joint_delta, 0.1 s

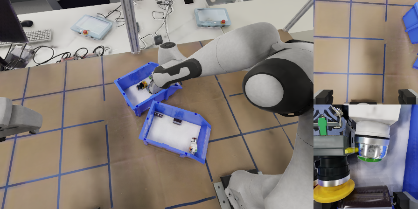R joints 7 45 15 -101 -6 133 48, 561 -139 53, -24 3 -97, 34 -93 -11, 64. L joints 1 -41 1 -154 -1 112 45, 328 373 387, 0 -2 -100, 3 -100 2, 78. Camera 152 9 799, 40 -9 -91, -21 -98 0

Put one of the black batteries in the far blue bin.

R496449506500506466500499
